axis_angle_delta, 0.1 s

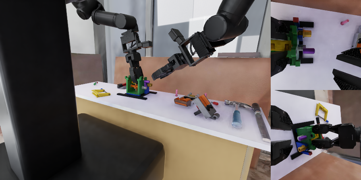R 262 -154 122, 16 80 -57, 98 -20 0, 24. L 297 -20 82, 0 -25 -97, -100 -7 2, 27. Camera -368 -459 231, 80 55 -25, 57 -82 0

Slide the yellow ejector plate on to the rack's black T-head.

right position: 0.0 0.0 0.0; gripper: 2.5
left position: 0.6 0.0 0.0; rotation: 0.28 -0.96 0.00 0.2; gripper: 0.0
